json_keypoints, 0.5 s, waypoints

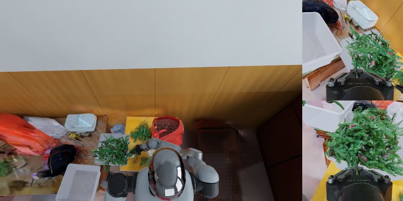R 331 268 137, -6 76 -65, 97 19 14, 6. L 147 416 255, 59 37 -72, 74 -60 30, 5. Camera -115 40 1658, 56 2 -83, -1 -100 -3
{"right": {"points": [338.2, 176.7, 214.9, 318.8, 265.3, 135.3, 343.8, 270.2, 138.8]}, "left": {"points": [76.2, 371.8, 341.2, 156.3, 408.1, 258.5, 137.5, 423.3, 250.9]}}

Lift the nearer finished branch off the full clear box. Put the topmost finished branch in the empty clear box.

{"right": {"points": [335.5, 171.3, 279.5, 297.7, 253.4, 199.9, 315.7, 261.7, 202.5]}, "left": {"points": [45.9, 462.7, 338.2, 116.6, 512.8, 254.5, 99.8, 521.3, 247.8]}}
